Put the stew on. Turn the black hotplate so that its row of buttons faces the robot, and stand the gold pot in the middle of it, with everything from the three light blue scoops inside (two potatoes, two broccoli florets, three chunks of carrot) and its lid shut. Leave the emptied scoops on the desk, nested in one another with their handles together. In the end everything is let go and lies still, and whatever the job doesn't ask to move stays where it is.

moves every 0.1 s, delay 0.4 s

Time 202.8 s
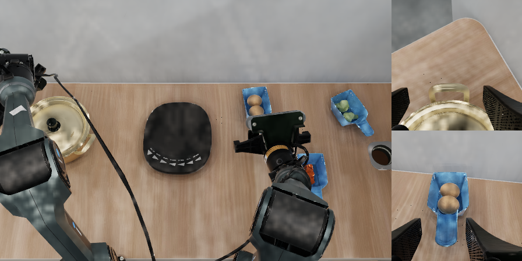C564 R538729368490557582599499513047 L397722373463591518547501588083

L498519502
L498516500
L498512500499500500490
L499508499499500500490
L500505499499500499487
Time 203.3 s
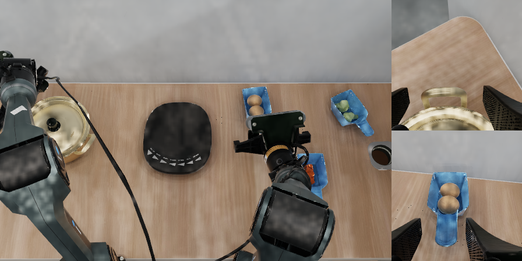C564 R538729368490557582599499513047 L397726374463590521549500587083

L501503499499500499491
L501503498499500499460
L501503499499500499460
L501503499499500499460
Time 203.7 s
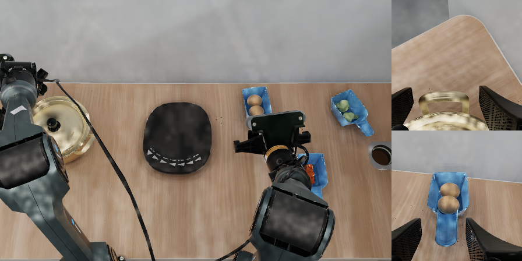C564 R538729368490557582599499513047 L396728375462590521548500587072

L501503499499500499460
L501503499499500499460
L501498499
L501493499
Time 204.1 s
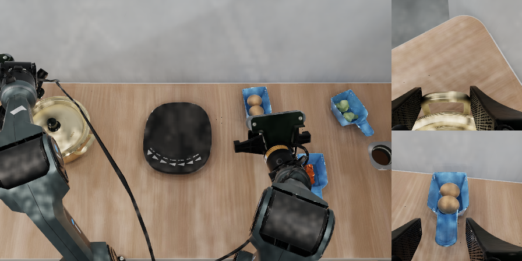C564 R538729368490557582599499513047 L396728375462590521548500588053

L501482498
L501471499
L500474500
L500479500
L500486501
